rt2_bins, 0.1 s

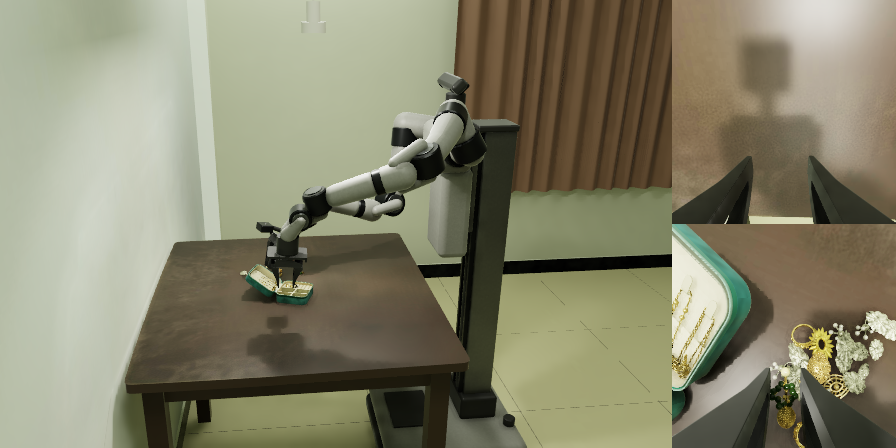R 559 32 57, 58 25 -78, 41 -91 1, 18. L 513 338 134, 7 -3 -100, -100 3 -7, 34. Camera 531 1799 831, -10 -93 -34, -99 10 0

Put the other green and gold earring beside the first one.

0 110 127 127 128 128 132 239 128 128 128 128 128 128 155
